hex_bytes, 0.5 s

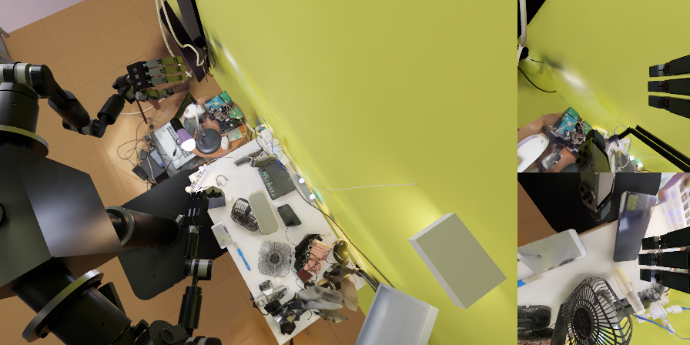R -256 1231 133, 42 90 -15, -58 13 -80, 90, tips -111 -50 140, -142 -151 132, -116 -171 136, -91 -191 129. L -386 982 670, 65 63 42, 54 -78 33, 114, tips -112 41 144, -161 174 130, -136 197 129, -109 216 121. Camera 1278, 0 97 26, 100 0 0

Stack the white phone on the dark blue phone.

88D9197DC77282C9B743280080080083283781982B83580B828835809800800800800800800000800800800800800800800800800800800800
